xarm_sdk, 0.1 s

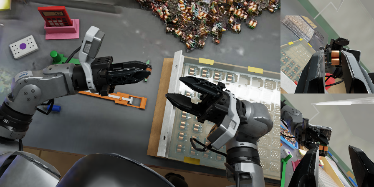R 243 18 218, -18 91 36, 63 -17 75, 40. L 249 87 209, 53 -84 16, -62 -25 74, 21. Camera 100 17 724, 20 11 -97, 47 -88 0
right.set_servo_cartesian([243.3, 17.8, 218.2, 64.2, -33.2, -153.8])
right.set_gripper_position(425)
left.set_servo_cartesian([249.0, 86.9, 209.3, 77.7, -40.5, 40.2])
left.set_gripper_position(221)

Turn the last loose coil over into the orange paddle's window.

right.set_servo_cartesian([239.4, 19.7, 218.1, 63.8, -33.2, -152.5])
right.set_gripper_position(422)
left.set_servo_cartesian([242.9, 82.4, 215.7, 73.5, -39.8, 39.9])
left.set_gripper_position(146)
